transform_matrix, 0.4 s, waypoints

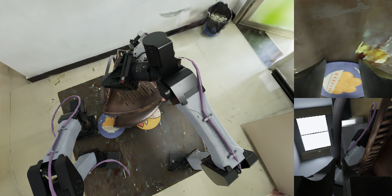R 249 118 417, 14 94 -32, -1 -32 -95, 11. L 157 270 15, -7 15 -99, 94 33 -2, 55. Camera 60 -8 838, 32 0 -95, 2 -100 0
right matrix: 0.990 -0.013 0.140 0.249 -0.137 -0.323 0.936 0.118 0.033 -0.946 -0.322 0.417; gripper: 0.011
left matrix: -0.324 0.943 -0.070 0.157 0.932 0.331 0.149 0.270 0.163 -0.017 -0.986 0.015; gripper: 0.055

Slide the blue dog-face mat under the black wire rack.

right matrix: 0.981 -0.020 0.191 0.256 -0.187 -0.330 0.925 0.107 0.044 -0.944 -0.327 0.418; gripper: 0.000
left matrix: -0.429 0.900 -0.075 0.153 0.888 0.435 0.148 0.258 0.166 -0.003 -0.986 0.015; gripper: 0.056
